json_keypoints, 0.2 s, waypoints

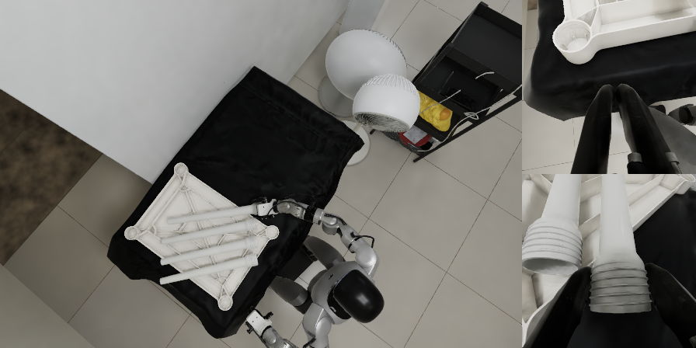R 435 10 67, 55 58 -60, 80 -56 21, 49. L 143 306 63, 72 5 -69, 4 -100 -3, 0. Camera 279 118 1455, 18 -16 -97, -68 -73 0
{"right": {"points": [368.6, -59.2, 138.3, 407.3, 29.5, 59.4, 463.1, -9.1, 73.8]}, "left": {"points": [56.2, 300.8, 145.3, 143.4, 296.3, 62.3, 142.6, 316.3, 62.9]}}

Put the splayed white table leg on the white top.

{"right": {"points": [370.0, -59.1, 134.2, 403.5, 30.2, 51.1, 468.7, -12.9, 69.8]}, "left": {"points": [56.2, 300.5, 144.9, 143.4, 295.7, 61.9, 142.7, 315.7, 62.4]}}
